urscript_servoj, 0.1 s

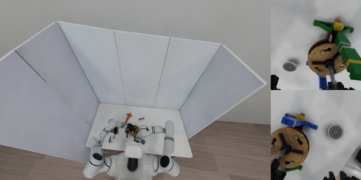R joints 70 88 -146 -105 -105 -69 -25, 218 -16 140, -3 22 -98, -90 -43 -6, 19. L joints -38 -107 100 86 120 78 39, 359 12 153, 15 -56 -82, 97 24 1, 14. Camera -51 -41 1334, 63 2 -77, 2 -100 -2
servoj([1.2281, 1.5390, -2.5436, -1.8391, -1.8270, -1.2059, -0.4349]) # right
rq_move(179) # right
servoj([-0.6658, -1.8755, 1.7430, 1.4998, 2.0946, 1.3585, 0.6828]) # left
rq_move(196) # left

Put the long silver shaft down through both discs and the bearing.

rq_move(177) # right
servoj([-0.6585, -1.8841, 1.7492, 1.4849, 2.1011, 1.3447, 0.6941]) # left
rq_move(255) # left
